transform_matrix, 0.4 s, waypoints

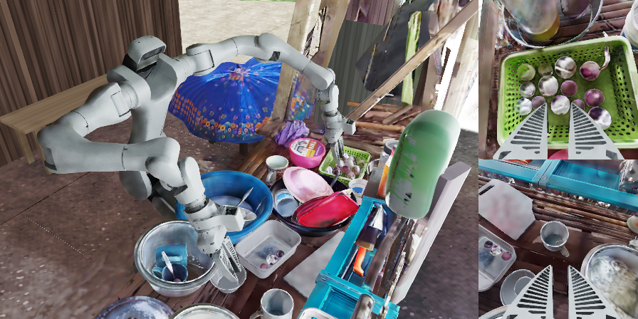R 413 -348 203, 41 8 -91, 31 -95 6, 27. L 410 566 54, 25 12 -96, -1 -99 -13, 39. Base. Camera 803 -963 1080, -43 70 -56, 85 52 0
right matrix: 0.856 0.313 0.411 0.413 0.310 -0.948 0.076 -0.348 0.413 0.062 -0.909 0.203; gripper: 0.027
left matrix: 0.967 -0.008 0.254 0.410 -0.040 -0.992 0.122 0.566 0.251 -0.128 -0.959 0.054; gripper: 0.039
base: 0.000 0.000 0.000

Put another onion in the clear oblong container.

right matrix: 0.857 0.312 0.410 0.413 0.310 -0.948 0.075 -0.348 0.412 0.063 -0.909 0.203; gripper: 0.028
left matrix: 0.968 -0.008 0.251 0.414 -0.040 -0.992 0.123 0.572 0.248 -0.129 -0.960 0.027; gripper: 0.041
